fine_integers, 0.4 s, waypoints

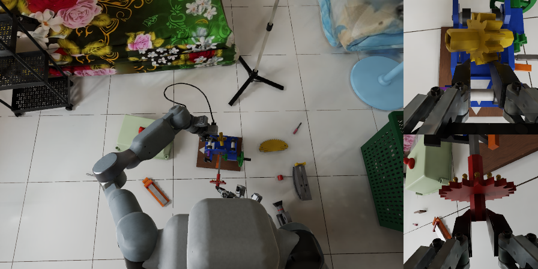R 241 -35 147, 57 58 -58, -6 -67 -74, 17. L 473 -28 225, -7 -58 -81, -99 10 1, 20. Camera 59 51 1515, 32 0 -95, 0 -100 0
24107,-3474,14696,-22387,3758,-6742,1700,47271,-2819,22481,17589,-19352,5554,2020

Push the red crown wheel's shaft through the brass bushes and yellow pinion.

24169,-3524,14692,-22394,3768,-6750,280,43174,3542,23479,18461,-19375,2580,0
